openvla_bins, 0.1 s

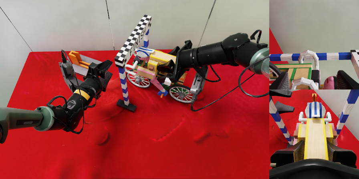R 95 -86 630, -71 4 70, 41 -78 47, 37. L -92 -69 646, 51 -67 54, 10 -58 -81, 51. Camera 693, -4 -52 -85

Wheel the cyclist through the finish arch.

121 126 130 128 128 128 92 128 128 128 128 128 128 132
